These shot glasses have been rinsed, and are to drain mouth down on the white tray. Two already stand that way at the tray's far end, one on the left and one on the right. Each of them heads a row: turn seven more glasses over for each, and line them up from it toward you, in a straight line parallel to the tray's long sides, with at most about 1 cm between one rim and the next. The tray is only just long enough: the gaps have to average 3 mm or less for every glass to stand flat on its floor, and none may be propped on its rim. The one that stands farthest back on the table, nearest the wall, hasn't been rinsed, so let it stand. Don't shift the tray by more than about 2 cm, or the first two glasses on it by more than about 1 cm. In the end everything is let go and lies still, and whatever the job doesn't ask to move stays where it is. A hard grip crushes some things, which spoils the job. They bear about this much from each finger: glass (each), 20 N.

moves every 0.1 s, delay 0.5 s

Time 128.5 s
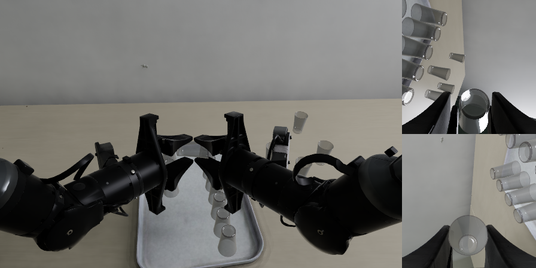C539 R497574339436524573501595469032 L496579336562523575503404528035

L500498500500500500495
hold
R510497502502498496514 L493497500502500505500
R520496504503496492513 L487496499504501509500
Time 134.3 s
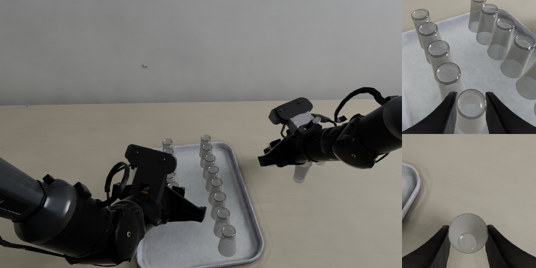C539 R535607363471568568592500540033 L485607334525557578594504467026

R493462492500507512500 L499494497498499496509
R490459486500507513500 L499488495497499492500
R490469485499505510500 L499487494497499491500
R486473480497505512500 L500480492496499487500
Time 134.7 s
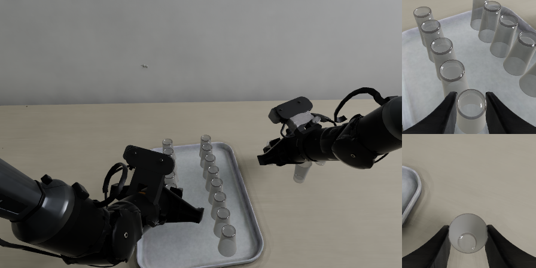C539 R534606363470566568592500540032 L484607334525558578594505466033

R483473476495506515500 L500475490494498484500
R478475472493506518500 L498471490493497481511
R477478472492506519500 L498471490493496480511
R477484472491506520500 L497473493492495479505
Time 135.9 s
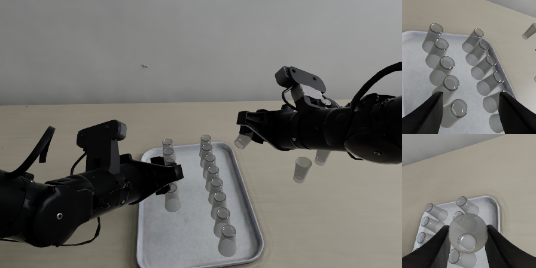C539 R515577348452555569583554515032 L482588331541552575588455483051

R484496487491506521500 L515488510495494478500
R485498489491507521500 L516491509495495477500
R485501490490507520500 L516493508494495477500
R486504491490507520500 L515493506494495477500
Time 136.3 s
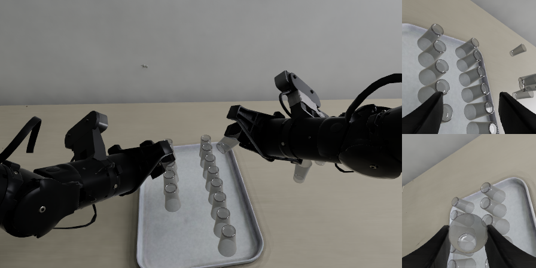C539 R508575343444550566569572504032 L483584332545549574576435497051

R488505492490507520500 L515493505494495477500
R489505493491508520500 L514494504495495476500
R490505495491508519500 L513494504495495477500
R494504496494506514500 L510494503497497484500
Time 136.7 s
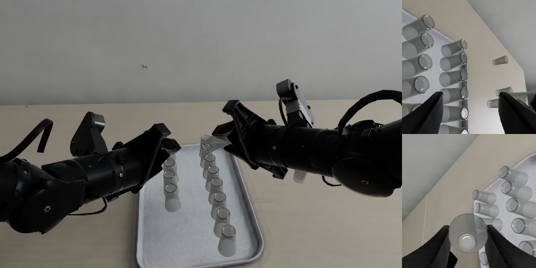C539 R503572340438542567550586493032 L487582334551543574557418508051

R495504497494505512500 L509496500497498486500
R495505497494505512500 L510497499497498486500
R496505497494505512500 L510498499497498487500
R496505497494506512500 L509498498496498486495
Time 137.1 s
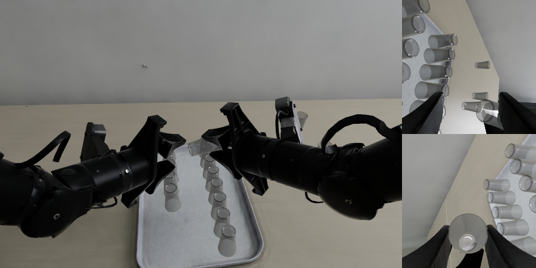C539 R499572339435534568529594481032 L491581336556535576533407518051

R495505497494506513500 L508498499495497485495
R497505497496505510500 L506498499496498488494
R500504498497503506500 L504499499498498493494
R502503498498502503500 L502500499500499497494
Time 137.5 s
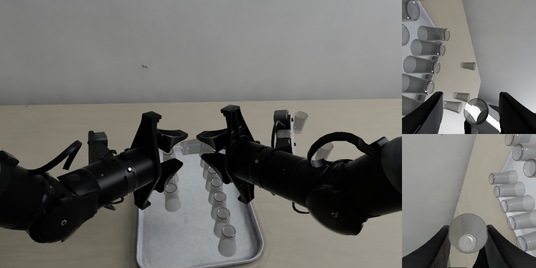C539 R497573339435529570515596475032 L493579337558529576517404523051

R502503498 L502500499500499499494
R502503498 L501500499500499500495
R502504498
R502503498
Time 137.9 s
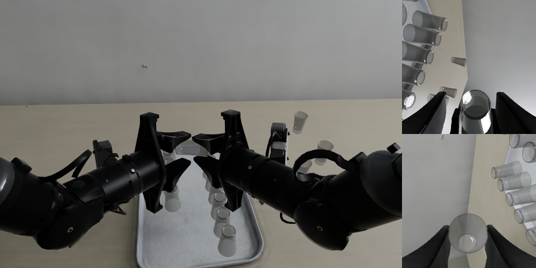C539 R495573339436524573503596471032 L495579337560524576504404527043

R501502499
hold
hold
hold
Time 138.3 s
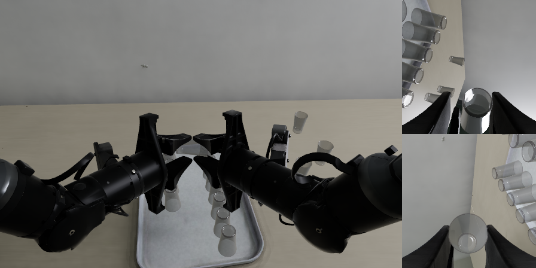C539 R496573339436524573501595470032 L495579337560524577503404528037

L500499501500501500495
L501499501500501500495
L501499501500501500494
L501499501500500500494
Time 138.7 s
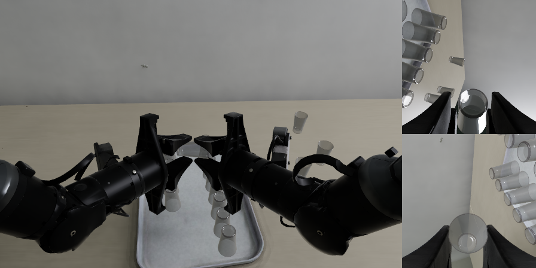C539 R496574339436524573501595469032 L495579336559524577503404527037

L500499501500500500494
L500499502500500500494
L501499501500501500495
hold
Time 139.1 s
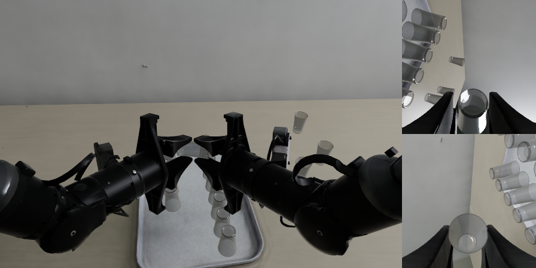C539 R496574339436524573501595469032 L495579336559524577503404527031

R512497501502498496514 L494497500501500504500
R523496502503496491513 L487496498503500509507
R536495506504496487507 L481496493505500514500
R544496509504498485500 L476499489505500516500
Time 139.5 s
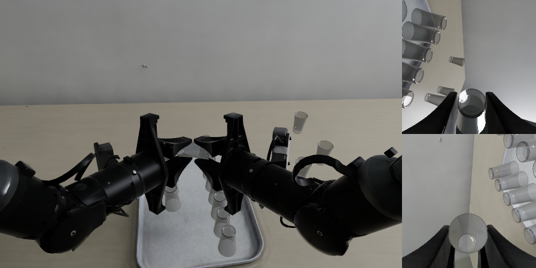C539 R496574338436525573501595469032 L495579336559524577503404527026

R533499505503498487500 L481500490504501513500
R532502504504497484500 L485502487504502514500
R536503505505497481500 L489506482505504516500
R529503504504497484500 L492505485504504513500
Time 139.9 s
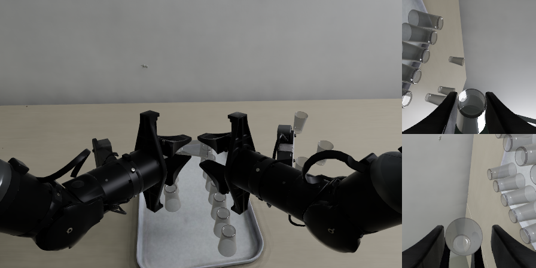C539 R502573339436527572507595471044 L493578336559526577510404524026

R529505504504497482500 L496509485504505515500
R532505506505496480500 L499512483505506517500
R536506508507496476500 L501516483506507521500
R536505510508496475500 L501518485506507522500
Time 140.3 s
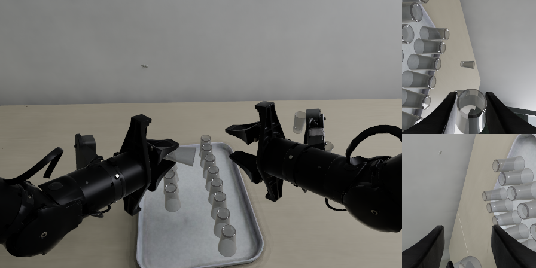C539 R513573342439533572521594474044 L488578331556531577527405518026

R534505510508496474500 L500519489506506522500
R532506511508496474500 L500520491506506522500
R530506511508496473500 L500521494506505523500
R529506511508496473500 L500522496506505523500
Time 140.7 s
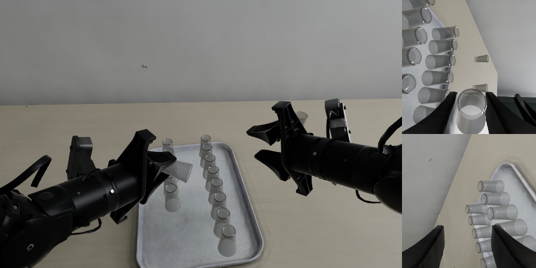C539 R523576343444542571540589478044 L488583326556537574546412510026

R528506511508497473500 L500521498506505523500
R527506510508497474500 L500518500507505523500
R526506510508497474500 L500517501507505523500
R525506510507498475500 L500516501507505522500
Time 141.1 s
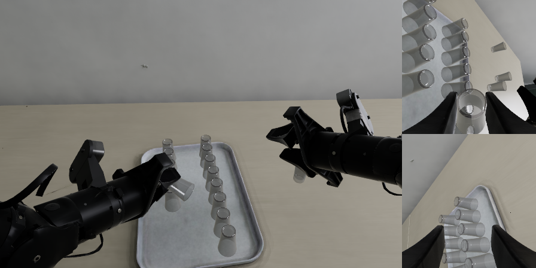C539 R531580345453551572562577486044 L488588323552545573566425499026

R523508510505497475500 L499515501507505522500
R521510509504497475500 L499514501507505522500
R516512507503496475500 L498513502507505523500
R513511505502495477500 L499512502507505521500
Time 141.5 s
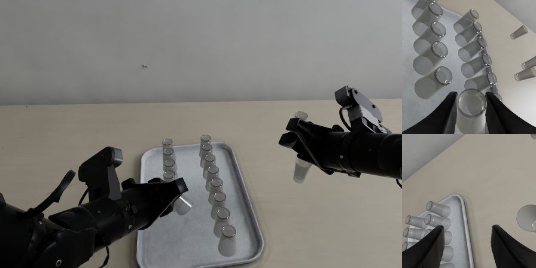C539 R538584346464557574582557496044 L487595323544551574583445488026

R508508504501496483500 L499509501505503515500
R506507503500496486500 L498507501504503513500
R505507503500495486500 L498505502505503513500
R505507503500495486500 L499504503506503513500
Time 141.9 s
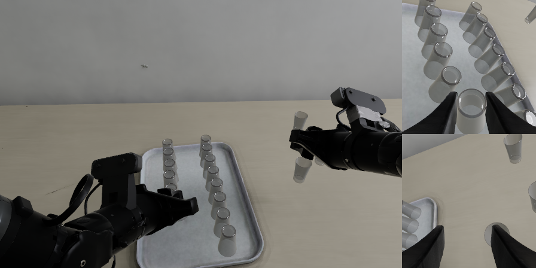C539 R545588348477561576594534502044 L487599323536555575592469478026

R503507503500495486500 L499504503506503514500
R502508502500494485500 L499504503506503515500
R502506502500495488500 L498502503505502512500
R501503502500497493500 L498501502504500507500
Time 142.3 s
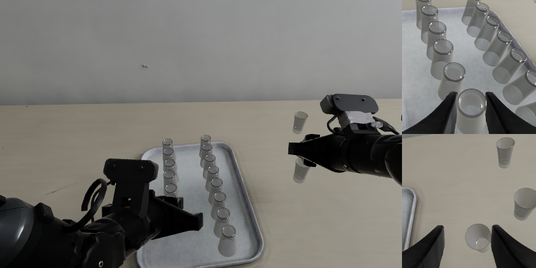C539 R547592348484563576598517507044 L486603324531557576595487471026

R501501502499499497500 L498499502502499502500
L499499502
L499499502
L499498502
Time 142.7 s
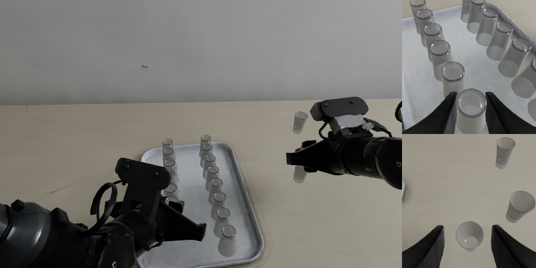C539 R548595348489565575599503513044 L486604324526558577594503466026

L499499502
hold
hold
hold
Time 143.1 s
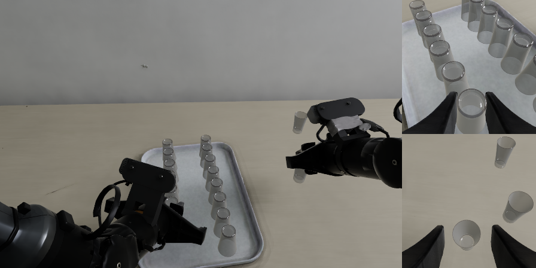C539 R548596348489566575599501513044 L485605324525557578594506465026

hold
R498510504 L500503501501500498500
R497521507 L499507502503500497500
R497523509501499500495 L499508502503500497500
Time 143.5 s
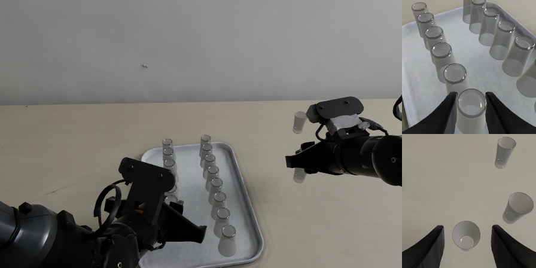C539 R548596349489566574599500514044 L485604325525557579594506466026

R498520510502499500495 L498507501502501498500
R498512509503500500494 L498505500
R498507508503500501500 L498503499
R499502506503500501494 L497502499
R499499504502500501494 L497502499
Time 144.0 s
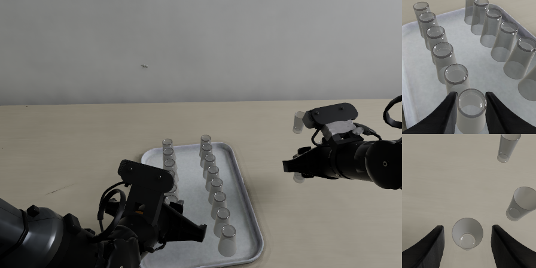C539 R547602349490568573599500514043 L485606326525554580595504468026

R500497503502500501494 L497502499
R500497502502500500495 L498502499
R500497502 L498501499
R499497502
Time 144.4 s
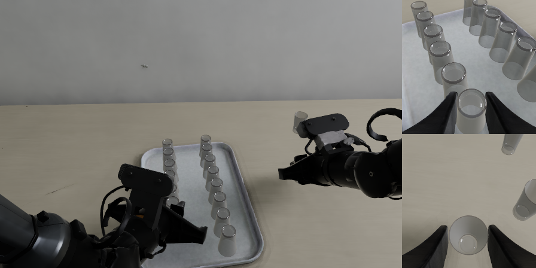C539 R547607351490567573599500514035 L486606326526553581595502468026

R498484500501502505507 L499500500500500500516
R497470499500504509500 L499500500500500500516
R489461495500505512500 L499494498499500496509
R483459493500504512500 L499488495497500492500
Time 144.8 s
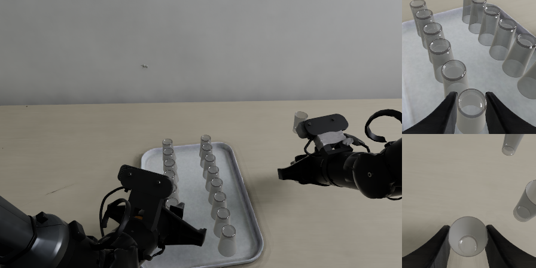C539 R547606352489567574599500514032 L485607325527553580594503467026

R482466492499503511500 L499485494496500491500
R475468488498502513500 L499478492495500487500
R469469485497502515500 L498472490493500484500
R464472483496503517500 L497469492493498480511
